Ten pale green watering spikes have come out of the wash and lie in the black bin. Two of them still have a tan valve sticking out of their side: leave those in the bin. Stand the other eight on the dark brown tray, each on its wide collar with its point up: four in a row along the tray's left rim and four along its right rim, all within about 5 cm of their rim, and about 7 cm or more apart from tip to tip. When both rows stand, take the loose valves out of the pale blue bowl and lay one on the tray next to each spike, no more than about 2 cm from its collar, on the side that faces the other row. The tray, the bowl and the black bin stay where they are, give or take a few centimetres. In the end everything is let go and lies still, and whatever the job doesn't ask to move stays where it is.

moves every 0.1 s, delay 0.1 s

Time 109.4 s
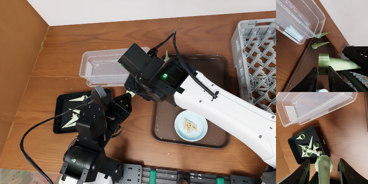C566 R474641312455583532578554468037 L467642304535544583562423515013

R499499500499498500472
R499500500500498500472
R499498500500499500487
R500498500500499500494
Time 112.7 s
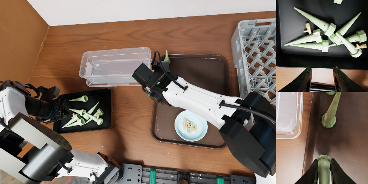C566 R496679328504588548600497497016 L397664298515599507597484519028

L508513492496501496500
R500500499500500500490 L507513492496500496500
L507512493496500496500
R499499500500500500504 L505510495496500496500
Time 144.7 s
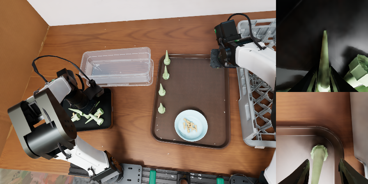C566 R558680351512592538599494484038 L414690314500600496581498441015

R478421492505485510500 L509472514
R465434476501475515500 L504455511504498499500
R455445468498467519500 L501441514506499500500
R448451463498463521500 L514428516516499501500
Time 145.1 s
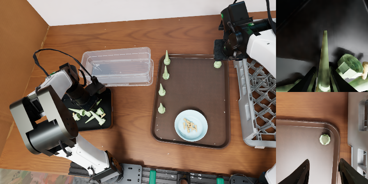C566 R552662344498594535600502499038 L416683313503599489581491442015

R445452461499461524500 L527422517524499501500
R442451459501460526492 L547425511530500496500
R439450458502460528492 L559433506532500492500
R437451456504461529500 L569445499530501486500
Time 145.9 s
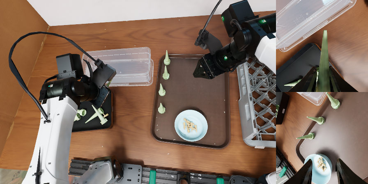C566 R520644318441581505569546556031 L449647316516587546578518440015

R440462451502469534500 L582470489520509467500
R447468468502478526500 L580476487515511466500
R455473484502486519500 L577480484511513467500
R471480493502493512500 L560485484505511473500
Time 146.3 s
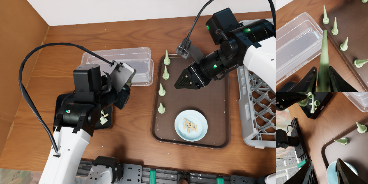C566 R504638308425566491542558570031 L474640316546563562574512433015

R483484497500496509500 L544489484501509479500
R491487498500498507500 L525491488499505486500
R492488499500498506500 L514491490499503491500
R493489499500498506500 L507491492500502494500
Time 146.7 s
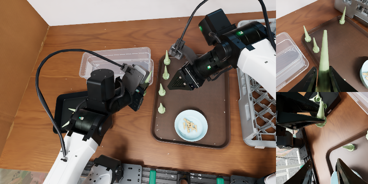C566 R501637307424564490540559570031 L483640313558556559571501430015

R493489498500498506500 L506490493501502495500
R494490499501498505500 L506490493502503496500
R496493499501498503500 L506490494502503496500
R497496499 L505492495502503497500
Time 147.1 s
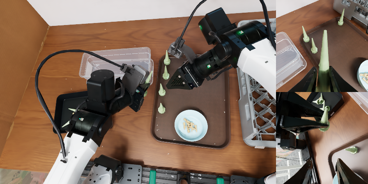C566 R500634307421560489537560571031 L484638313560554559571500429015

L503496497
L502499498
hold
hold
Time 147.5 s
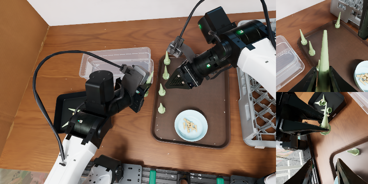C566 R499633307421560489536561571031 L485637312562553558569499428015

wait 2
R488501507500501501500
R476501513501503502500
R466500518499503502500
R465498519496504500500
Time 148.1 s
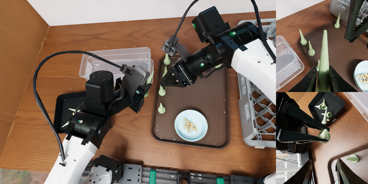C566 R492633310419557490533559574031 L485637312562553558569499428015

R473498518496504499500
R482499515497504498500
R493499510499504498500
R498500507500503498500
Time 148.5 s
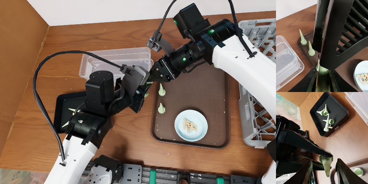C566 R484633315418557489533562571031 L485637312562553558569499428015

R501500505500503498500
R501500505500503498500
R501501504500503498475
R501502504500502498475
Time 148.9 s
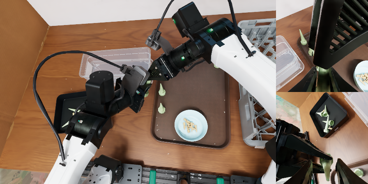C566 R484633315418557490534562571016 L485637312562553558569499428015

R501502503500502499490
hold
hold
hold
L500501500499500500529
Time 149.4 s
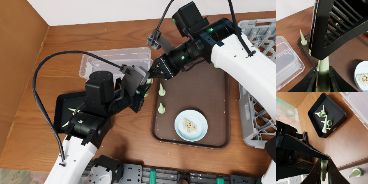C566 R484633316419558491536561571008 L485637312562552559569500428015

L500501500499500500529
L500500500499500500515
R501501498
R501501498
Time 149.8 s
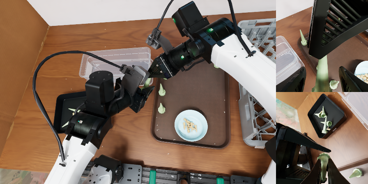C566 R484633316419558492536562570008 L485637312561552559569500428043

hold
R513503506501500498500 L485493490499499501500
R526504513501502497500 L470484480499498502500
R547512520504512488500 L449487487496491509500
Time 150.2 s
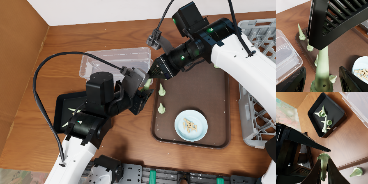C566 R486634315420559490538563568008 L480641307558560555571494430043

R564519530507523479500 L438493499495486516500
R576526528508531472500 L431507508490485521500
R581522527509535470500 L425519512485485524500
R584522527510539469500 L421523514481487523484
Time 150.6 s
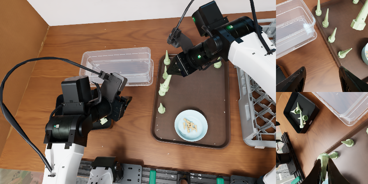C566 R507643324436576512567547558008 L459644305538577551584495446043

R587525528509542469500 L419523513479489522484
R586533526508543470500 L418523511476492518493
R586538525508543471500 L417524508473493515500
R580544521506538476500 L415521507475496510500
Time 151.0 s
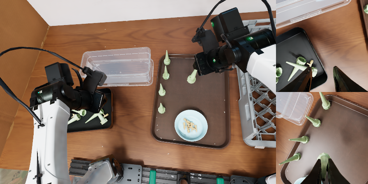C566 R530655332470588538594519530008 L434654308519595525592491462028

R575546517506533480500 L414519505477498507500
R560538512504525485500 L413514502481500503500
R546532506502519488500 L414510499483501501500
R529520503500512492500 L440517500490505502500
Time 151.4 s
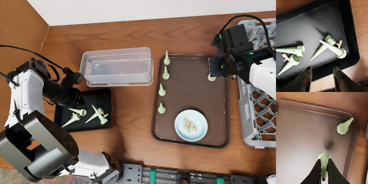C566 R548668338496587549600502505008 L408661310520598499594481472028

R519512500499508494500 L466527503495508503500
R513505500499505496500 L486520501498507502500
R511504501500504497500 L493511499498505501500
R509504500500503498500 L496505497498503501500
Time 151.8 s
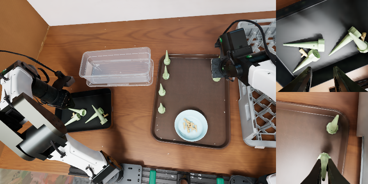C566 R551670338501588548600499501008 L400667310519598495593480469028

R509504500499503498500 L496504497
R508504500499502499500 L496504497
R505502500 L497504498
R503501500 L498504498
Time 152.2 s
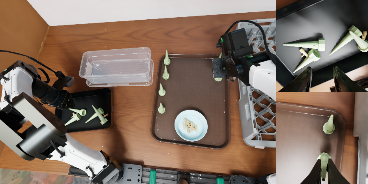C566 R553671338503588548600498499008 L400667310518598494593481468028

R500501499 L498503499
L499502499
hold
hold
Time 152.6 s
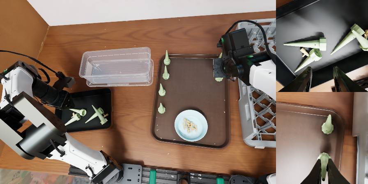C566 R553671338503588548600498499008 L399668310518598493593481467028

hold
R500509498 L502509499
R500518496500501500500 L504518499501499501500
R500520495 L506524497
R500517496 L507524496
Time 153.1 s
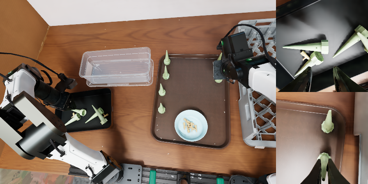C566 R554676336503588548600498498008 L399674310517598494593482467028

R499508499 L505513498
R499505499 L504505500
R499505498 L502500502
R499505498 L502499502
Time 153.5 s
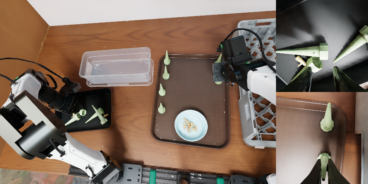C566 R554676337503587549600498498008 L400677309517598494593482467028

R499505498 L504510501
R499505498 L505521501
R499505498 L507523498
R500505498 L506519497498498499500
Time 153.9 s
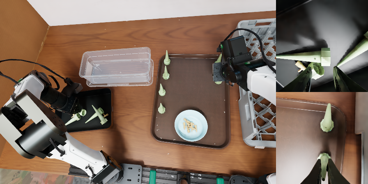C566 R554676337503587549600498497008 L401683309516599495593483467028

R500505498 L504509499
R500504498 L502503501
R500504498
R500504498
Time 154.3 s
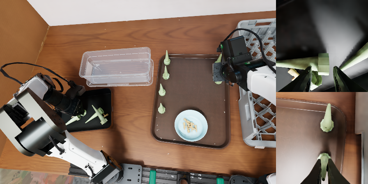C566 R554676337503587549600498497008 L402685308517598494593482467028

R500504498499500499526 L501500501500499500480
R501504498499500499526 L501500501500499500480
R500500500500500500514 L501500501500499500492
R498490505 L501500501500499500495
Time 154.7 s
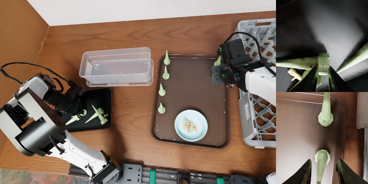C566 R554680335504589545600497497033 L402685309517598494593482468013

R498488506503500501500 L501500500500499500495
R498488506503500501500 L501500500500499500495
R498489506503500501500 L501500500500499499504
R498489506503500501500
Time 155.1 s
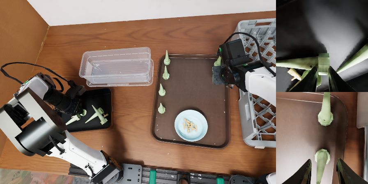C566 R554680335504589546600497497033 L402685309516598494593482468013

R498490505503499501500
R499492503
R499494502
R499496501
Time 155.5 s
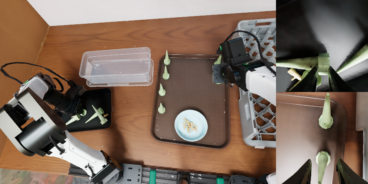C566 R554678336504588547600497497033 L402685309516598494593482468013

R499498501
hold
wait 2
R499488500 L497489505502500501500
R499475500 L494478509504500503500
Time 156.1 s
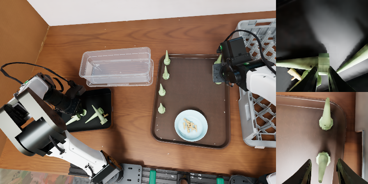C566 R554677336504588547600497497033 L402685309516598494593482469013

R495457499500498501500 L499459507503500502500
R491445498500496502500 L504442504502500501500
R478446490497488507500 L515440505504513510500
R465452482493481511500 L523444508508525519500
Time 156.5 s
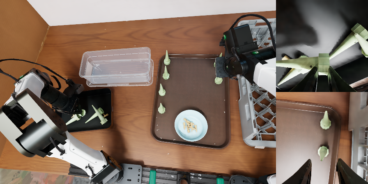C566 R553661334501590544600499499033 L405674307519598489592479468013

R454460475490475515500 L536449504509535525500
R448462474489473517500 L543455494507540527500
R445464472489472519500 L545460491508541529500
R442465473489472520500 L544461492510540530500
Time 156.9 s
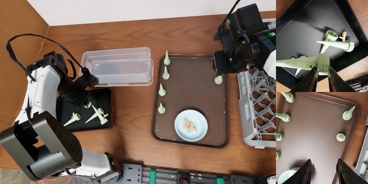C566 R540645325479593531597515521033 L424660309493600497574503432013

R440472472487472520500 L547463492513539530500
R438478472486473519500 L550464494517538529500
R437483472485475520500 L550468495522536527500
R436483471485476520500 L547470498526533524500
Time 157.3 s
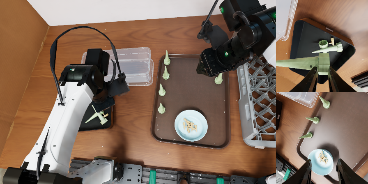C566 R522633315456589512584536542033 L447651307473594522528530409013

R436485473485477521500 L547473499529531521500
R436488476485478521500 L549474500532530517500
R445500487488485515500 L551475500533528513500
R454510497491491510500 L552475501534526509500
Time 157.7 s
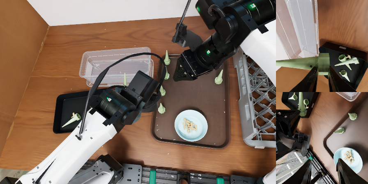C566 R503626307440580491565555553033 L470646304478578559484556419013

R472513500493496505500 L538478502528518506500
R484512501494499502500 L522481502522512505500
R492510501494500501500 L505483503515505505500
R493510501495500500500 L496485503510502505500
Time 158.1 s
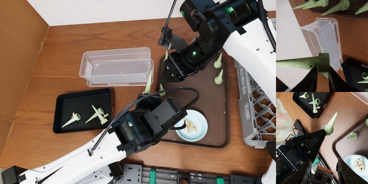C566 R498627307437577488561558554033 L484644304491563577469571437013

R493511501495500500500 L493486503508500503500
R493511501495500500500 L493487503507500502500
R494510501495500500500 L494488502506500501500
R496507500497500500500 L494488502505500501500
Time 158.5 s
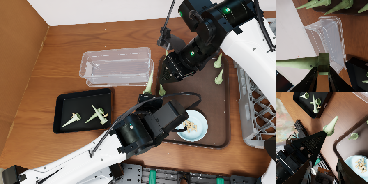C566 R497628307437577486561560552033 L483643304490561579467573440013

R498503500 L496490502504500501500
L498495501
L499497501
hold
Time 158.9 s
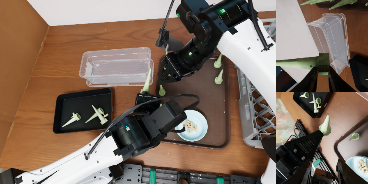C566 R496629308437576485561560552033 L482641304489558581466574442013

hold
hold
hold
R493507503
R486512506500501501500
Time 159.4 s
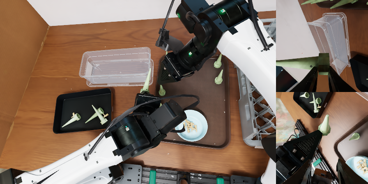C566 R495629308437576486560560552033 L482641304489558581466574442013

R475521510
R470528512496502499500
R473527511495502498500
R478521511496502498500
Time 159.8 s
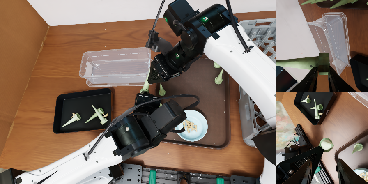C566 R486636311436575485559561552033 L482641304489558581466574442013

R485509511
R488502511
R493499508
R497499506
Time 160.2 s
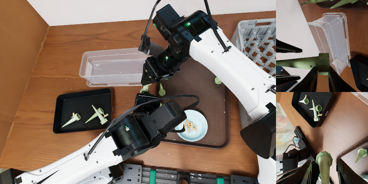C566 R481639313436575484560562550033 L482641304489558581466574442013

R499499505
R499499505
R500499505502501499475
R500499505503501499475
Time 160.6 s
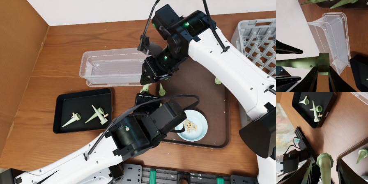C566 R481639314436575484560562550019 L482641304489558581466575443013

R500500504502501499489
R499499502502500500494
R499499503502500500494
R499500502501500500494
R500500502 L501501499500500500520
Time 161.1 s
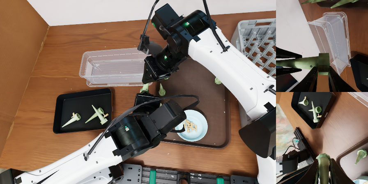C566 R481639314436575485561561551014 L482640304489557581466575443013

L501502499499500500520
L501501499500500500511
R501501499
hold
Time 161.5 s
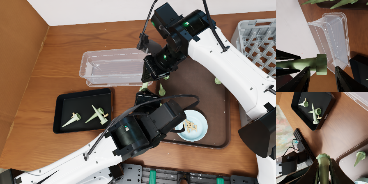C566 R481639315436575486560561552014 L482641304489558581466575442032

R501501499
R501501498 L504491493
R501501498 L507482486
R511502509501502498490 L501479484497495500500
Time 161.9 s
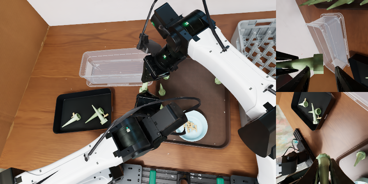C566 R481639315436576486561561551014 L483641301488560579461571441032

R520504519502504497490 L492480484494489500500
R543513518507512490490 L475498492485482501500
R565523514513519483490 L465513499476477501500
R581527503515525477490 L455525502468475497500
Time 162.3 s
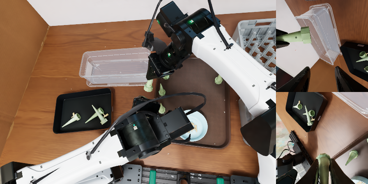C566 R490646319441581493569554547014 L475638298472569567466558426032

R586518500518528476490 L453530501463477494500
R588517501519531476490 L453532498462481486500
R591524502518533475490 L454534497462484480500
R590534501516534475490 L456534496467486472500
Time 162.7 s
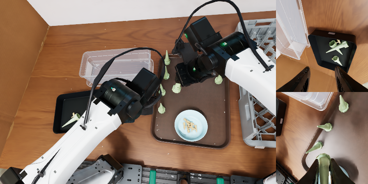C566 R515653318463590523590529534014 L453648300463589525502527404032

R588539500515534476490 L460535498473488466500
R582545499513530479490 L464533500483490460500
R577549498511526483490 L468531500491490456500
R561541497508520487490 L468529500500492458500
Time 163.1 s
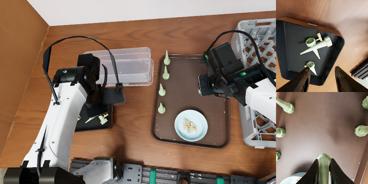C566 R539669320490589544599507509014 L433658301492600498534501406032

R547531494505515489490 L467527502507492462500
R528513496504509493490 L460523502514492467500
R518504497503506495490 L453519502519491471500
R512499498503504497490 L471523506517496479500
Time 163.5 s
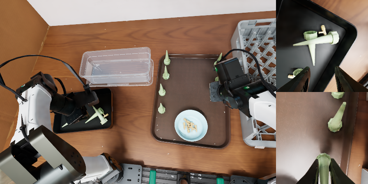C566 R548677318501589546600499499014 L415668298525597506552492415032

R510498498502504498490 L490525513515501487500
R510499497502503499490 L505515513511504492500
R509498497502503499490 L511508504506503493500
R507498498502503499490 L508503502504502494500
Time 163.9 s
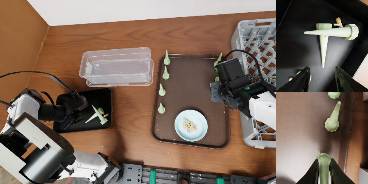C566 R550677318503588547600498498014 L410674301532593516552497415032

R504497500 L506502501503502495500
R503498500 L505502501503501496500
L505502501503501496500
L504502500502501497500
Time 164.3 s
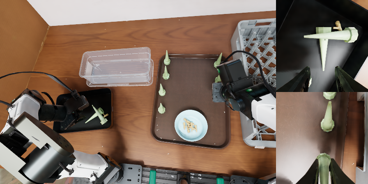C566 R551677318505588548600497496014 L412674302534592518551497414032

L502502500
hold
hold
hold
